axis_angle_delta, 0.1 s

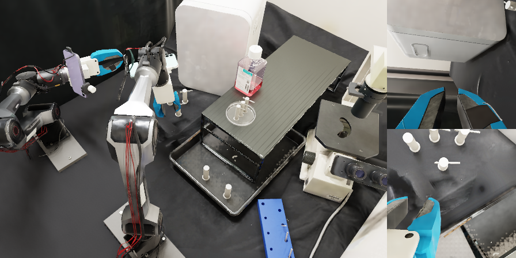R 326 -7 117, 26 10 -96, 81 -57 16, 30. L 318 242 213, 98 -15 -17, -18 -12 -98, 13. Camera -108 -562 904, 44 44 -79, 71 -71 0

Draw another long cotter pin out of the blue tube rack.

right position: -1.1 -5.0 0.0; rotation: -0.66 -0.07 0.74 8.7; gripper: 3.1
left position: 0.0 0.0 0.0; rotation: 0.17 0.16 0.97 0.1; gripper: 1.4
